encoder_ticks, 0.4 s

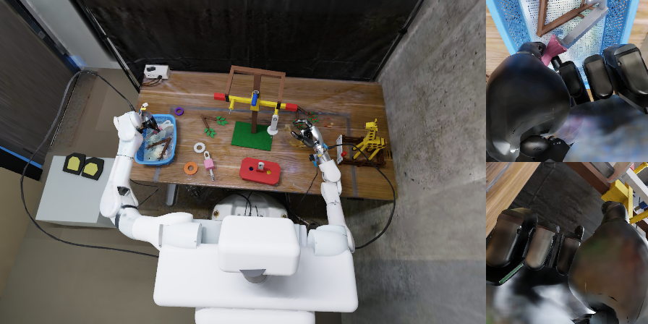R joints -60 -25 -2 -79 22 37 20, 547 -179 206, 22 97 10, -97 22 1, 42, tips -30 -135 240, -28 -187 242, -7 -144 142, 13 -145 137, 32 -150 128. L joints 39 65 12 -90 21 26 -57, 546 502 123, -19 -31 -93, 69 63 -35, 12, tips -30 157 228, -31 179 230, -12 152 144, 5 158 133, 24 163 123. Camera -47 28 1254, 36 2 -93, 6 -100 0
1363,1762,2022,1148,2296,2464,2271,42,-30,-135,240,-28,-187,242,-7,-144,142,13,-145,137,32,-150,128,2493,2787,2189,1020,2292,2344,1398,12,-30,157,228,-31,179,230,-12,152,144,5,158,133,24,163,123

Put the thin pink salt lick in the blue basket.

1363,1762,2022,1148,2296,2464,2271,44,-30,-135,240,-28,-186,241,-7,-144,142,13,-145,137,32,-150,128,2406,2746,2290,1132,2356,2297,1409,0,-30,157,228,-31,179,230,-12,152,144,5,158,133,24,163,123
